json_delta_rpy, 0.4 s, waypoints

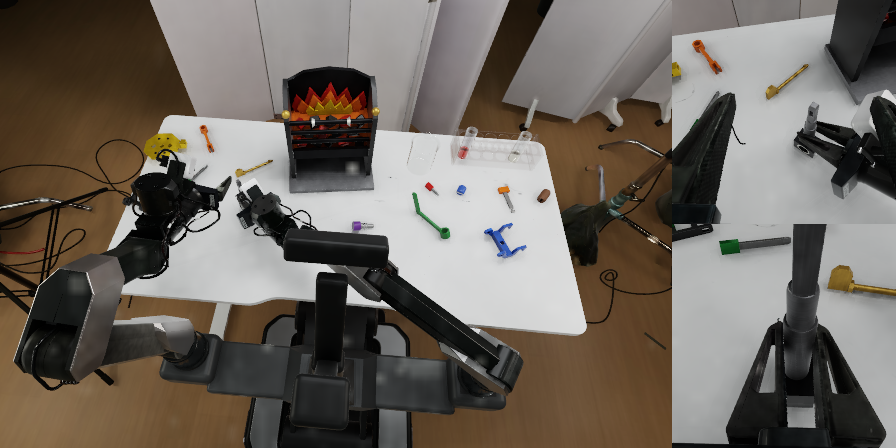R 380 265 61, 67 69 -27, 71 -70 -1, 17. L 318 295 232, 93 -16 -33, -18 -98 -2, 80. Camera -163 -15 902, 50 3 -87, 8 -100 1

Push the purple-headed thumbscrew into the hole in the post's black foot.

{"right": {"position": {"x": 0.0, "y": 0.1, "z": 0.0}, "grip": 0.00}, "left": {"position": {"x": 24.0, "y": -49.3, "z": -13.0}, "rotation": {"roll": 0.6, "pitch": 1.3, "yaw": -11.4}, "grip": 0.74}}
